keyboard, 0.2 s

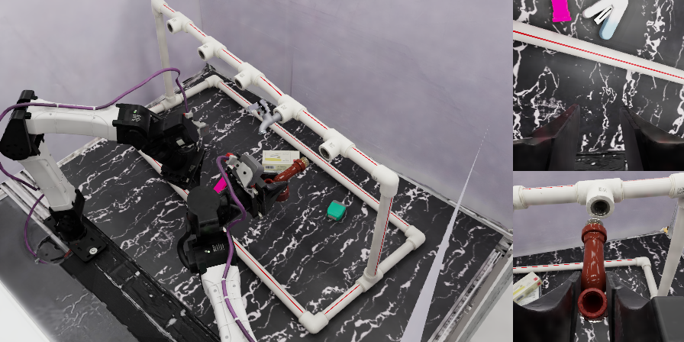R 34 780 673, 78 -13 61, 62 8 -78, 23. L -171 989 834, 43 86 28, 83 -25 -50, 38. Camera 1155, -1 75 67, 100 1 0

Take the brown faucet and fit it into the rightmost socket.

R> d11 f1 w4 j1 x23 L> x1
